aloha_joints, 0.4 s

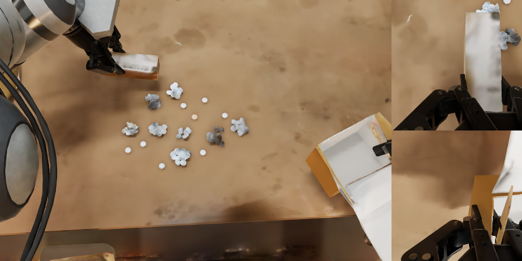R joints -28 2 2 -154 45 138 -89, 354 -389 75, 8 49 -87, -41 81 42, 14. L joints -12 39 4 -96 -35 127 -62, 643 137 71, -11 -41 -90, -97 24 0, 41. Camera 120 37 851, 39 -6 -92, -14 -99 0
[-0.202, 0.674, 0.077, -1.671, -0.612, 2.211, -1.086, 0.47, -0.489, 0.029, 0.039, -2.688, 0.788, 2.403, -1.546, 0.16]

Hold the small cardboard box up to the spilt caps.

[-0.202, 0.673, 0.077, -1.671, -0.612, 2.211, -1.086, 0.01, -0.487, 0.019, 0.040, -2.693, 0.765, 2.402, -1.512, 0.16]
